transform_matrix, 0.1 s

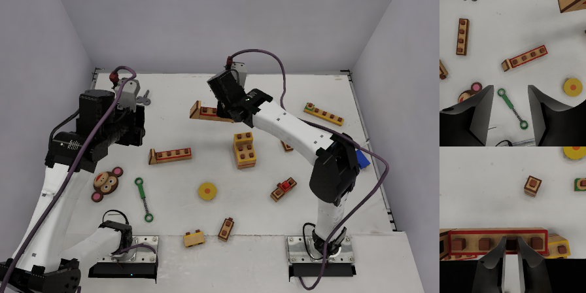R 400 -4 205, 73 9 -68, -1 -99 -14, 13. L 263 250 296, 75 -16 -64, -22 -98 -1, 46. Camera -167 21 965, 49 -1 -87, 0 -100 1
right matrix: 0.681 -0.005 0.732 0.400 -0.103 -0.991 0.089 -0.004 0.725 -0.136 -0.675 0.205; gripper: 0.013
left matrix: 0.622 -0.221 0.751 0.263 -0.148 -0.975 -0.164 0.250 0.769 -0.010 -0.640 0.296; gripper: 0.046

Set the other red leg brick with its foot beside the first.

right matrix: 0.695 0.019 0.719 0.372 -0.064 -0.994 0.088 0.017 0.716 -0.107 -0.690 0.188; gripper: 0.000
left matrix: 0.621 -0.221 0.752 0.263 -0.148 -0.975 -0.164 0.250 0.770 -0.010 -0.639 0.296; gripper: 0.045
